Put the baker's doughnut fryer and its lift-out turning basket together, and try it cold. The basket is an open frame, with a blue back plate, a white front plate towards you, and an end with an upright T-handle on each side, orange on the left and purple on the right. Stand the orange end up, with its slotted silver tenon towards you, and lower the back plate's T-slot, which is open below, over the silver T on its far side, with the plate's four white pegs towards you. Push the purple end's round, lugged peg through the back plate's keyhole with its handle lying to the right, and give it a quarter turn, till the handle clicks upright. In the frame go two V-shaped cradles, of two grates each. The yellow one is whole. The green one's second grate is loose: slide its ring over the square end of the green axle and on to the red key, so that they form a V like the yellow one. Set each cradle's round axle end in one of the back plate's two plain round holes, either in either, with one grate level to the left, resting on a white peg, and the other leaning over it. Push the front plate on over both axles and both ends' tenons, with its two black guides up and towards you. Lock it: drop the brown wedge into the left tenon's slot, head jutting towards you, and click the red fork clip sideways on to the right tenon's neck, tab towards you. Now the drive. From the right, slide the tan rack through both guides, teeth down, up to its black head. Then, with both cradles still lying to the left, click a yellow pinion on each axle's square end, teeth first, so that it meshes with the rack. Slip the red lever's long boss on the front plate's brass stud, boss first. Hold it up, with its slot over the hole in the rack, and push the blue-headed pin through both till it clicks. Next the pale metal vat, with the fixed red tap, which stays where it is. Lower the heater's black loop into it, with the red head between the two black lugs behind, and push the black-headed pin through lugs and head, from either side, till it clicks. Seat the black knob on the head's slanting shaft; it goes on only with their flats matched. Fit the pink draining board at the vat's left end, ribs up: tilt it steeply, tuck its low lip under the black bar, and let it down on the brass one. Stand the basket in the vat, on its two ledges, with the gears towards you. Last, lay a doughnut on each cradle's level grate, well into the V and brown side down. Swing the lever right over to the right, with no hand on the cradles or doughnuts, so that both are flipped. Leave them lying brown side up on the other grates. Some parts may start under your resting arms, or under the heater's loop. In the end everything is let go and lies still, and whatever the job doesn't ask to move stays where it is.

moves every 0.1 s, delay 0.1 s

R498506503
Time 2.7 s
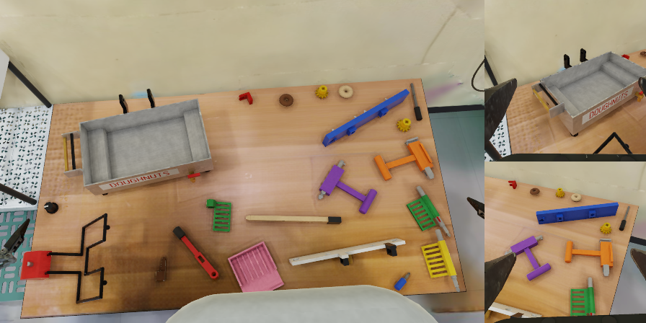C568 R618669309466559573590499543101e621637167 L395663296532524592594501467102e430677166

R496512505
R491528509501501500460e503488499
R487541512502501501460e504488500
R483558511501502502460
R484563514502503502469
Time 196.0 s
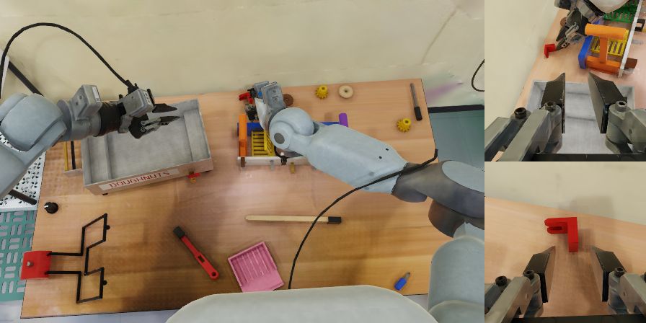C568 R508737397474570566593500537033e599660295 L465685356568560541539517410020e374622245

R497509508
R498506505
R498503503
R498501501499499500466
R497500500499499500466
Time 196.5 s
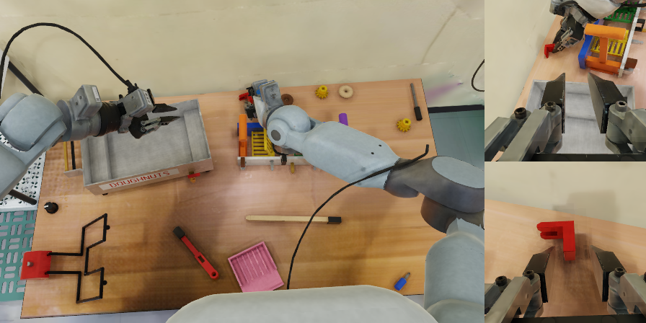C568 R507740400474571566593500537027e596659297 L465685356568560541539517410020e374622245

R498499500500500500478
R498500499500500500491
R498500499500500500491
R497500499500500500491
R497500499
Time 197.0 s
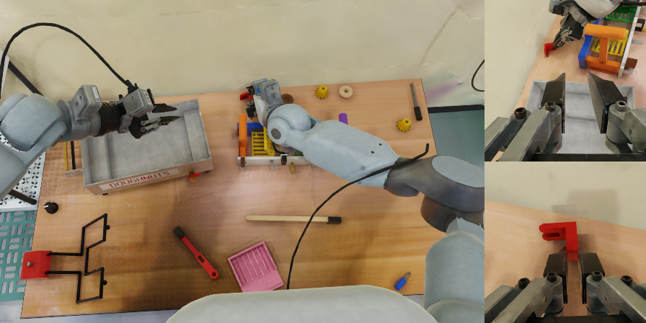C568 R508740400474571566593500537010e596659297 L465685356568560541539517410020e374622245

R497500499
R498500499
R497500499
R498500499
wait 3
R499494500
R499488500
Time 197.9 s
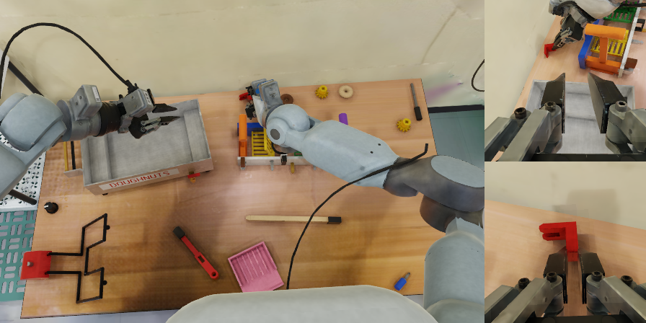C568 R507740400474571566593500537010e596659297 L465685356568560541539517410020e374622245

R503475500
R507466500
R517454499501502501491 L506498501
R525449496501503501491e530470498 L511497502
R533446493501505500491e534466495 L526498506500502501517
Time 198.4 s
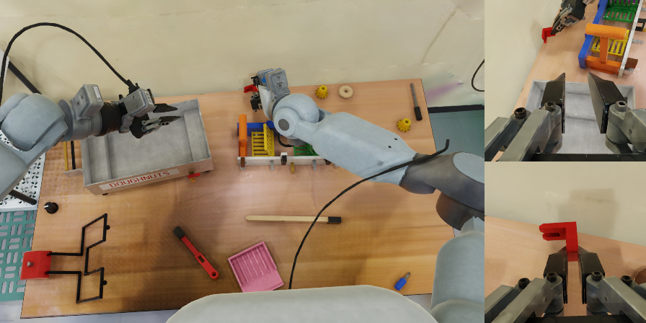C568 R512725399475571566594501534010e603654296 L466685356568561541540517410020e374623247

R536446490501506500491 L538499509499504501517
R539452485501506500491 L550505512498506501512
R542455484501507500491 L552512515497506501500
R545462479501507500491e535470477 L555519515496508502500e532522549
R548466477501507500491e535468473 L553525515496508502500e537525548
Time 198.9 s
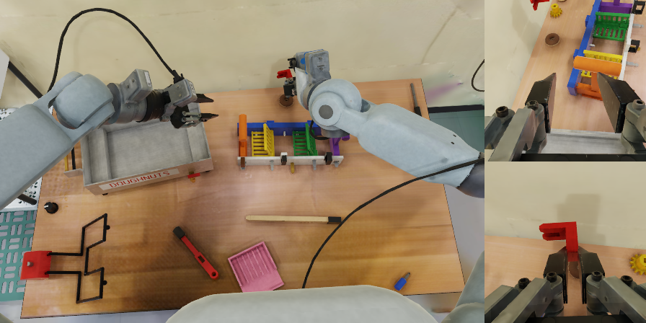C568 R534702393484571568598501521010e621641289 L489688361570564532530514406037e383626265

R553476473501508500491 L552527515495508501500
R552484471501508500491 L549529514495509502500
R552495467500507500491 L547533515495509503500
R551502465500506500491 L545536515495508503500
R548514462500505500491 L543538514496507503500e555523530
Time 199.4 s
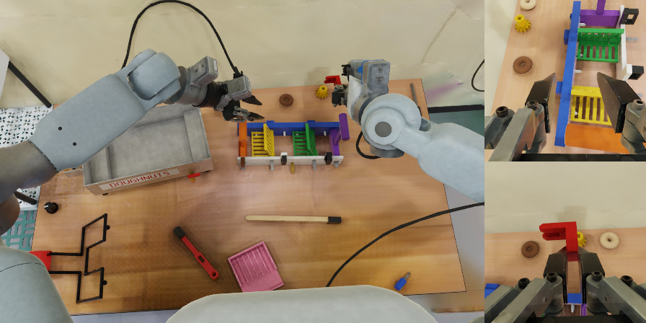C568 R563694380495570571600500507010e638630271 L517703368572568513512506401037e405635289

R545521461500504500491 L541542513496506503500e557526524
R539533458e516483456 L535537510496504501500
R535538459 L526533509498502501500
R525547458 L513525508
R518551460 L508518503
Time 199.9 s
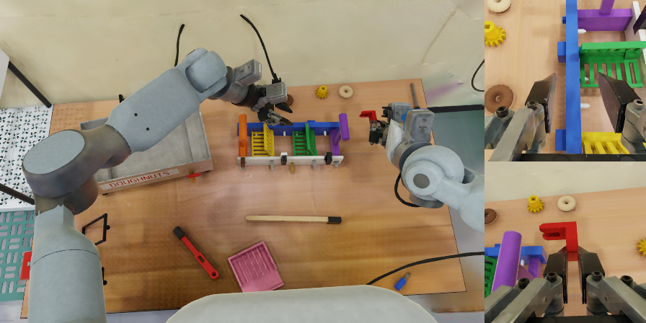C568 R585707361498569572600501502010e647623250 L536720372571570502502501400037e429644300

R501556462 L502508503
R492557466 L500504501
R481548474
R480538482
R481524491
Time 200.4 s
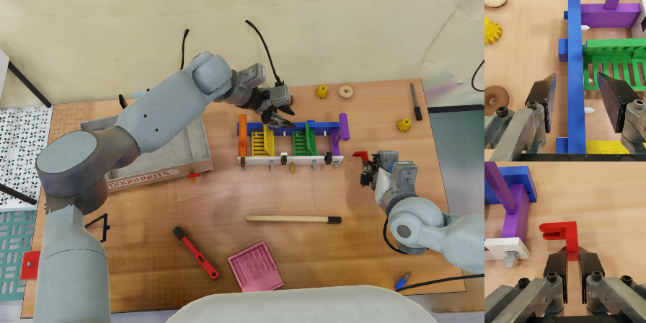C568 R583731346498570571600501502010e647627250 L537723373571571502503500400037e432646301

R486517494
R490510497
R491508497
R496505499
R499503500
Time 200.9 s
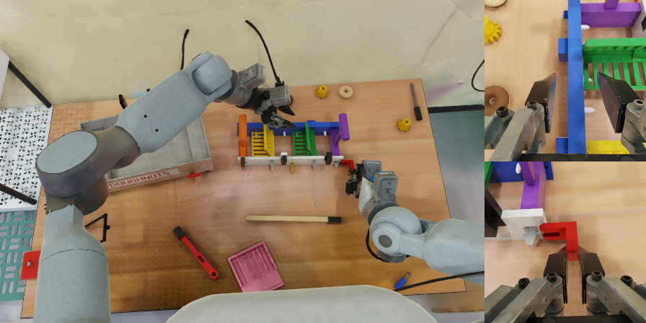C568 R576738344498571571600501502010e644633255 L537723373571571502503501400037e432646301

hold
hold
hold
L505504500
L510509500499501500500
L514514499
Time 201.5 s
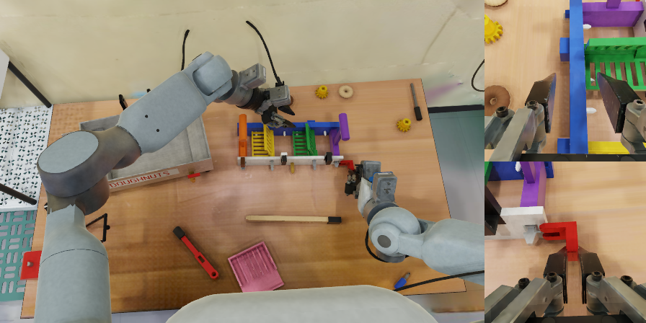C568 R576738344498571571600501502010e644634256 L538724373571571502503500400037e433646301

L514516501
L511514501
L510511500
L506507501
L503504500
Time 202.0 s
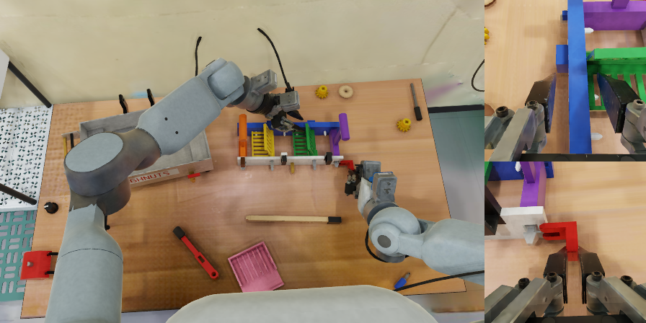C568 R576738344498571571600501502010e644634256 L544731373571571501502500400037e441649302

L501501500500500500462
L501500500500500500462
L501500500500500500474
L501500500500500500484
L501500500500500500484
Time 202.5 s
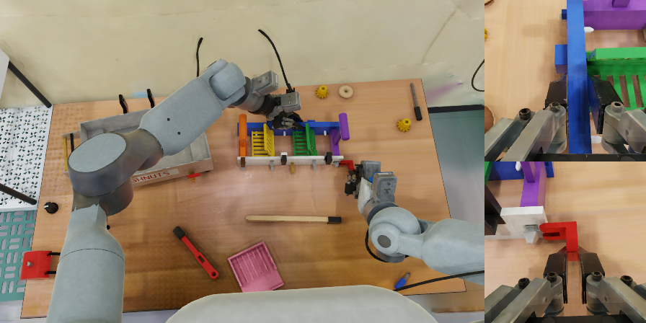C568 R576738344498570571600501502010e644634256 L545731373571571501502500400016e442649302

L501500500500500500484
R499500500500501500491
R497500500500502500491
R495500500
R493499500
R495498500
R495499501
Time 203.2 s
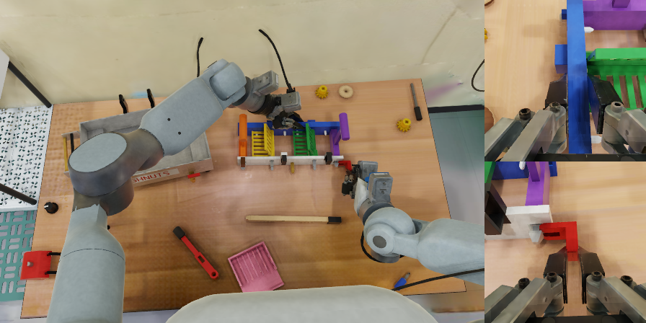C568 R575739344499570571600500501010e643635257 L545731373571571501502500400016e442649302

R494499501
R493499500
R494499500
R492499500
R490499500
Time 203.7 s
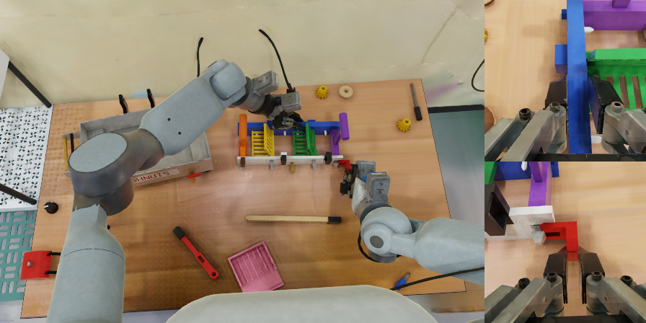C568 R574739344501570571600499500010e642636258 L545731373571571501502500400016e442649302

R489499500
R488499500
R487499500
R485499500
R484499500
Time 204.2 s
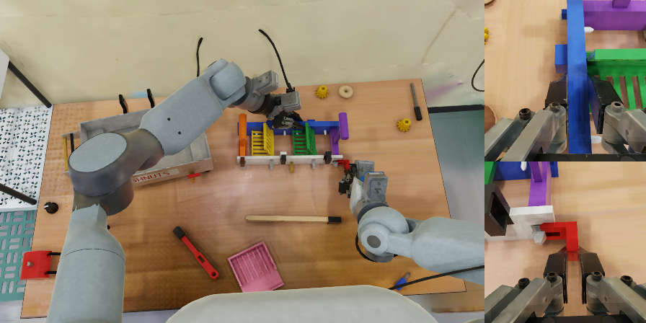C568 R574738344502570571600498498010e642637259 L545731374571571502502500400016e442649302

R484499499
R483499499500498502491
R482499499500498502491
R483500499500497503491 L501500498
R483500499500497503491 L502500498
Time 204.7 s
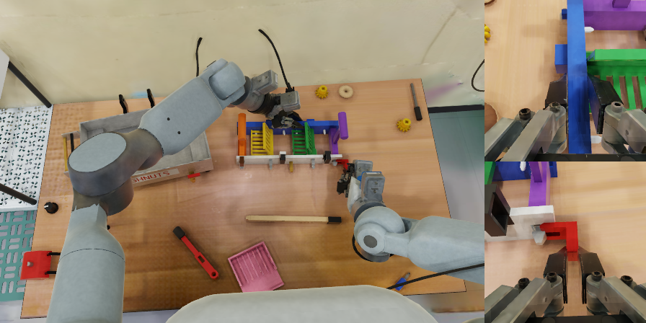C568 R573738344504570571600498497010e641638260 L544731374570571502503500400016e442649302

R484500498499497503491 L502500498
R485500498499497502491 L502500497
R485499498500497502491 L502500497
R485499498500497502491 L503500497
R485500498499497502491 L503500497
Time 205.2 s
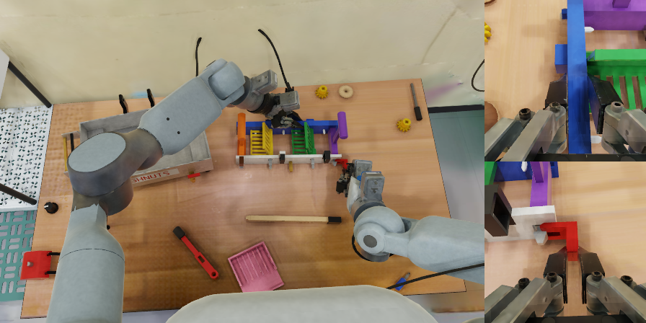C568 R573738344503570571600498497010e641638260 L544731374570571502503500400016e442649302

R485500498499497502491 L503500497
R485500498499497502491 L503500497
R486500498500497502491 L503500497
R486500498500497502491 L503500497
R485500498499497502491 L503500497
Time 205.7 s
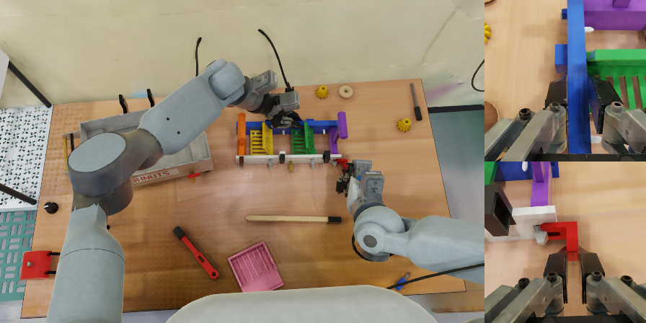C568 R572738344503570571600498498010e641638260 L544731374570571502503500400016e442649302

R486500498499498503491 L503500497
R486500498500498503491 L503500497
R486500498500497502491 L503500497
R486500498499497502491 L503500497
R486500498499497502491 L503500497
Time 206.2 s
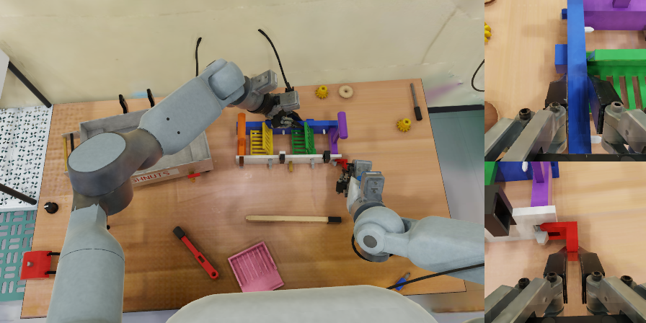C568 R572738344503570572600499497010e641638260 L544731374570571502503500400016e442649302

R486500498499497502491 L503500497
R487500498500498502491 L503500497
R487499498501500502491 L503500497
R487500498 L503500497
R487500498 L503500497
R487499499500497502491 L503500497
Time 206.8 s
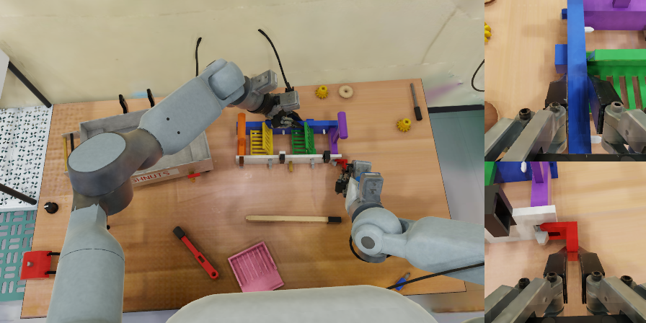C568 R572738344504569572600499495010e641639261 L544731374570571502503500400016e442649302

R487499499500497502491 L503500497
R487500499500498502491 L503500497
R487500498500498502491 L503500497
R487499498500497502491 L503500497
R488499499500497502491 L503500497
R488500499500497502491 L503500497
R487500499499497502491 L503500497
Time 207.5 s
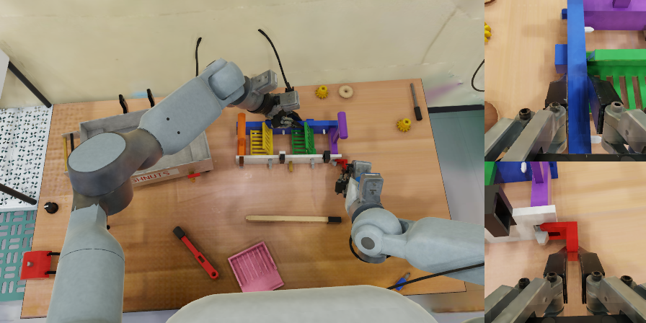C568 R572738344504569572600499495010e641639261 L544731374570571502503500400016e442649302

R487499498499498502491 L503500497
R487499498500498502491 L503500497
R487499499500497502491 L503500497
R488500498500497502491 L503500497
R490499498500497502491 L503500497
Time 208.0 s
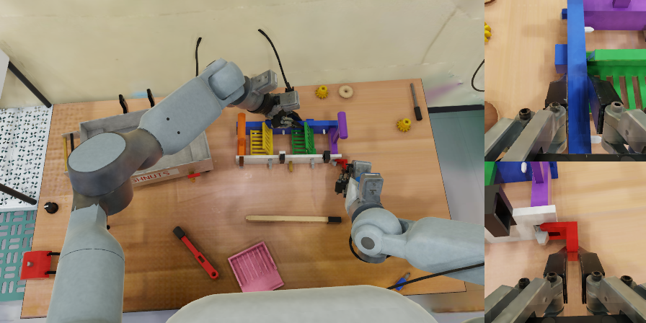C568 R572738344504569572600499495010e641639261 L544731374570571502503500400016e442649302

R492499498499498502491 L503500497
R493499498 L503500497
R497499498 L503500497
R499499498 L502500498
R501499499 L502500498
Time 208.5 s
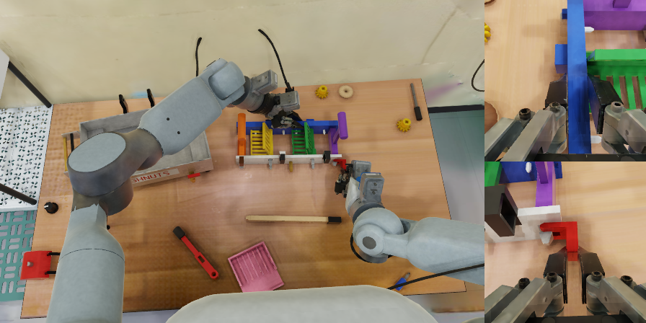C568 R571738344502569572600500497010e641638260 L544731374570571502503500400016e442649302

R502499499 L502500498
R504499499
R503499499
R504499500
R505499500
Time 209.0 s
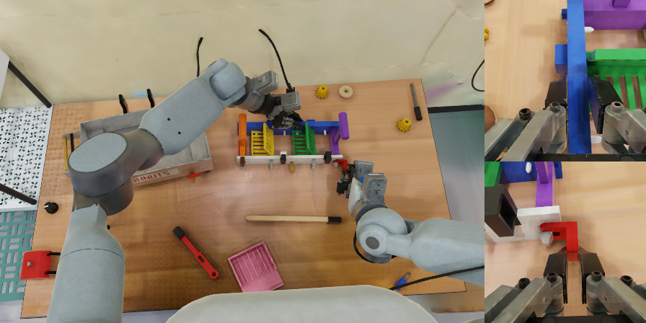C568 R572738344501570572600501498010e642637259 L545731374570571502502500400016e442649302

R507499500
R505499500
R503499500
hold
hold
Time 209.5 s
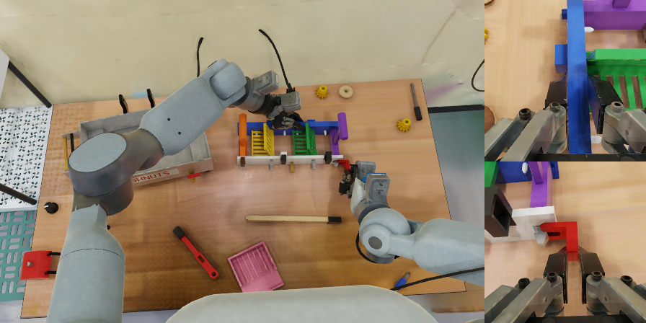C568 R574738344501570572600501498010e642636258 L545731373570571502502500400016e442649302

hold
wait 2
R499500500500499500491
R497500500500498500491
R496500500
R495500500
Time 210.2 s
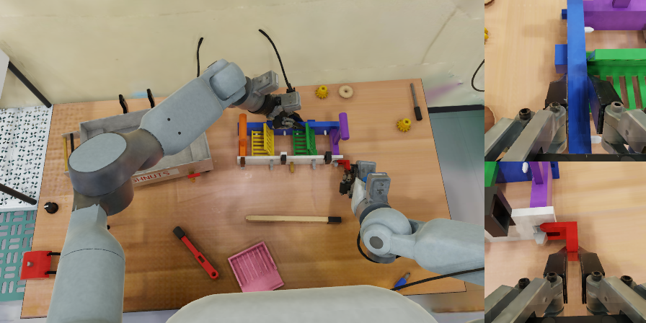C568 R574738344500570572600501499010e642636258 L545731373570571501502500400016e442649302

R494500500
R493499501
R492499501
R493499500
R493499500
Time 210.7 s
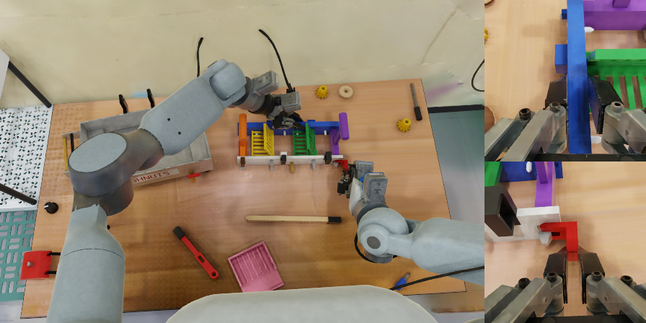C568 R572738344501570571600500499010e642637259 L545731373570571501502500400016e442649302

R491499500
R490499501
R490499501
R492499501
R493499501
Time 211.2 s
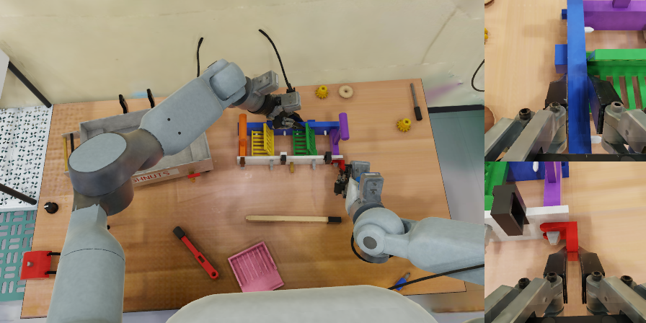C568 R570738344501570571600500499010e641638260 L545731373571571501502500400016e442649302

R492499501
R493499501
R493499501
R494499501
R494499501
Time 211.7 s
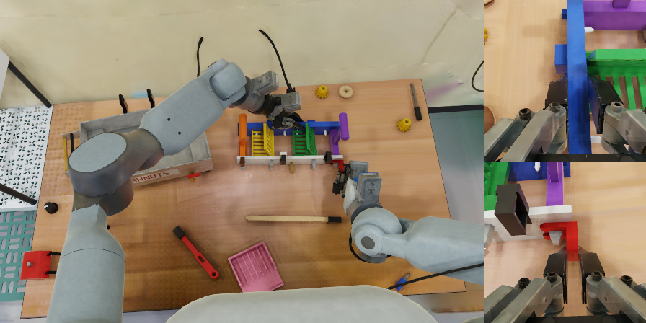C568 R570738344501570571600500499010e641639261 L545731373571571501502500400016e442649302

R494499501
R494499501
R494499501
R494499500
R494499500
R495499500
R495499500
R495499501
R494499501
R497499500
R499500500
R499500500500500500514
R498499500500500500507
R498499500500500500505
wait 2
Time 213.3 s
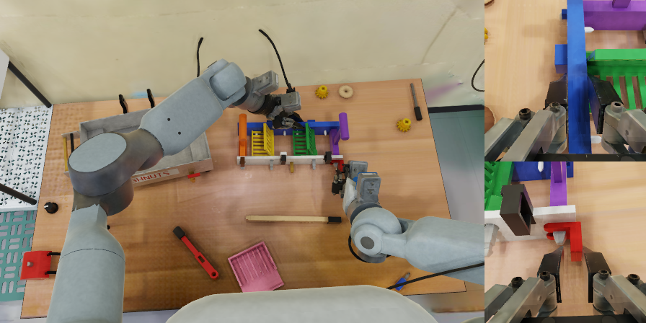C568 R569738344500570571600500499017e641638261 L545731373571571501502500400016e442649302

hold
R501496495
R501492491
R500484483
R500479477
R500481473499491499520
R500485473497482497520
